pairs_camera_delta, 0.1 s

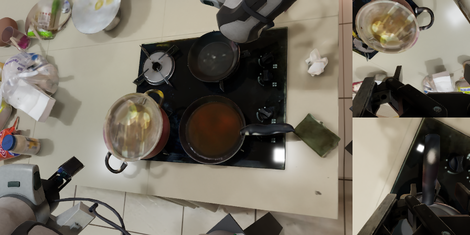R 217 -265 898, 40 20 90, 32 89 -34, 60. L -261 140 712, 7 -16 99, -69 71 16, 88. Camera 963, -40 -20 -90

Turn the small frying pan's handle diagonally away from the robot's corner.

R: position x=-2 y=+0 z=+3 grip=+1
